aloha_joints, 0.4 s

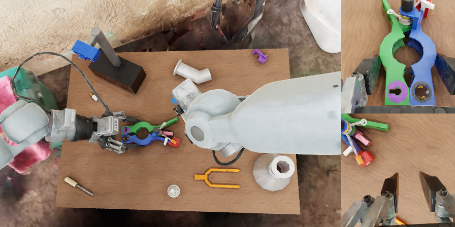R joints 20 42 -106 113 103 -24 33, 320 -183 167, 15 9 -98, 62 -78 2, 28. L joints 53 -55 19 -83 -3 4 43, 318 -19 113, 5 -76 -64, -100 -7 0, 63. Camera 147 -199 967, 26 11 -96, 3 -99 -11
[0.926, -0.968, 0.334, -1.447, -0.056, 0.064, 0.752, 0.63, 0.350, 0.734, -1.851, 1.968, 1.793, -0.418, 0.578, 0.28]

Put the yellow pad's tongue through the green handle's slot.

[0.926, -0.968, 0.334, -1.447, -0.056, 0.065, 0.751, 0.48, 0.337, 0.608, -1.817, 1.938, 1.930, -0.320, 0.634, 0.41]
